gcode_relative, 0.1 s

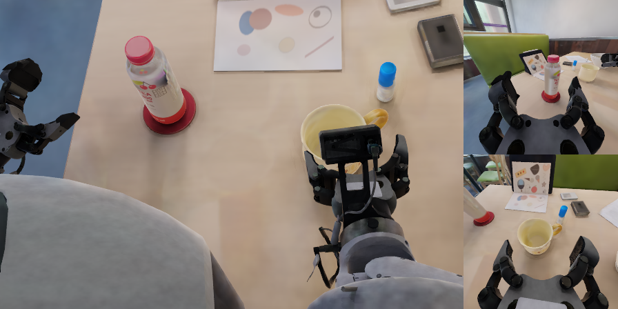R 340 -235 118, 94 12 -33, 13 -99 1, 119. L 405 184 176, 67 -72 21, -73 -68 0, 103. Camera -5 -200 867, 40 16 -90, 6 -99 -14

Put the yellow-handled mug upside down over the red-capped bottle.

T1 G91 G1 X-5.3 Y2.4 Z-6.4 A0.2 B-1.4 C-0.9 S120.4
T2 G91 G1 X0.0 Y0.0 Z0.0 A0.0 B0.0 C0.0 S103.0
